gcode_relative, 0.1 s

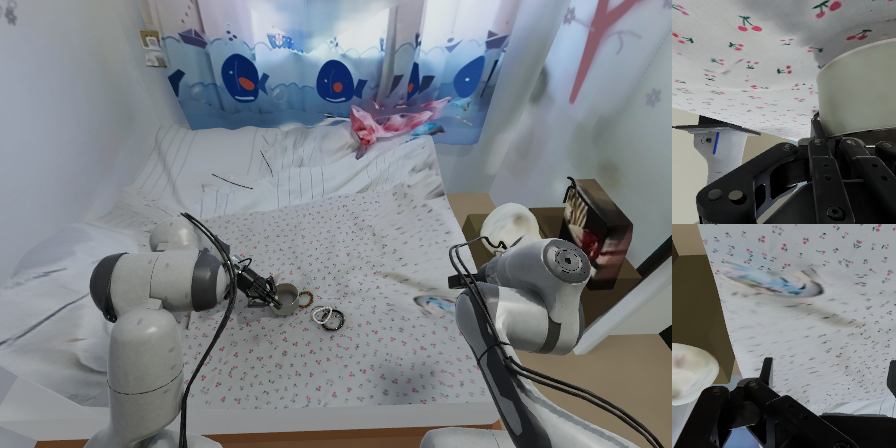R 354 -356 383, 47 1 -88, 1 100 2, 87. L 476 168 84, -37 -75 -55, 91 -41 -4, 6. Camera -115 -17 1072, 70 -1 -71, 0 -100 1

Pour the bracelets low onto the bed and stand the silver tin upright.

T2 G91 G1 X5.1 Y13.0 Z1.0 A0.5 B-1.4 C0.9 S0.0
